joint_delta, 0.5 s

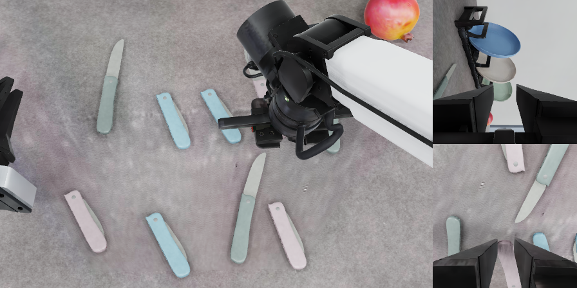R joints 32 106 72 -49 3 26, 311 -115 59, 15 2 -99, -10 99 1, 19. L joints -6 93 6 88 18 91, 331 209 139, 91 -42 0, 0 0 100, 26. Camera 2 -15 723, 41 -2 -91, -1 -100 2

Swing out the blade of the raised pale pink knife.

R493562529522528634481 L673517552458659495501
